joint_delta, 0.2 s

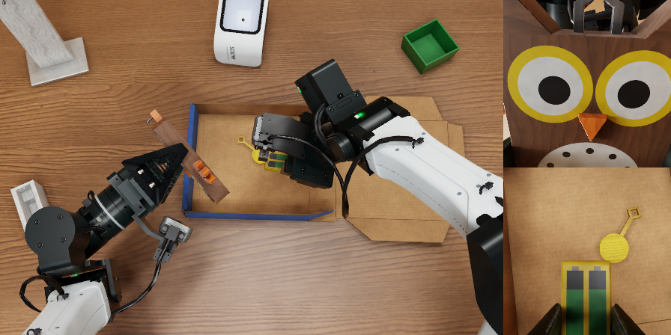R joints 31 106 71 -34 -20 -46, 324 9 82, 11 46 -88, 98 -18 3, 30. L joints 11 74 11 71 62 101, 288 159 222, 63 -77 6, 25 13 -96, 77. Camera 35 39 905, 32 3 -95, -1 -100 -4

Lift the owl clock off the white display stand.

R496496444526461437494 L500500500500500500479
